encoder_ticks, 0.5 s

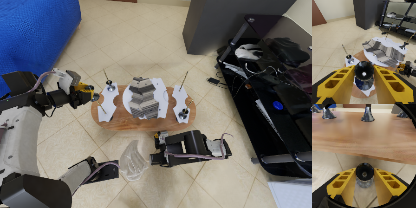R joints 87 139 41 16 66 80, 162 -50 61, 91 2 -41, 3 -100 2, 35. L joints 21 70 59 -42 59 48, 312 280 413, 61 -68 -42, -75 -67 0, 36. Camera -31 75 835, 48 -15 -86, -17 -98 8
3041,3633,2518,2234,2799,2953,35,2288,2842,2718,1574,2717,2596,36

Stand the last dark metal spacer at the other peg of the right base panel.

3041,3634,2518,2237,2799,2953,0,2282,2834,2694,1586,2716,2585,0
